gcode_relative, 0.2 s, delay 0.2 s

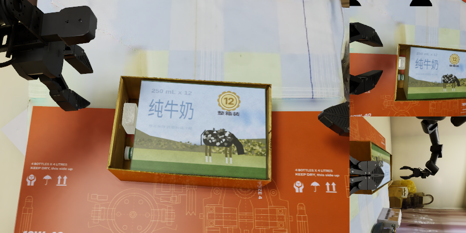R 373 -268 192, 17 99 2, 99 -17 0, 0. L 434 192 185, -1 -23 -97, -100 1 0, 62. Camera 160 -2 845, 31 2 -95, 1 -100 -2

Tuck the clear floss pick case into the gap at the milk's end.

T2 G91 G1 X0.9 Y1.7 Z0.2 A-0.6 B0.1 C0.1 S62.5
